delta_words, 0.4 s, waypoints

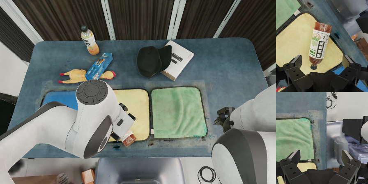R 239 535 74, -2 100 -4, -4 -5 -100, 85. L -115 651 144, -1 100 -1, -62 -1 -79, 85. Camera 832, -3 91 40, 100 3 0

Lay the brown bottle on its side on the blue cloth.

L right 11 down 125 away 8 cw 13 tipright 1
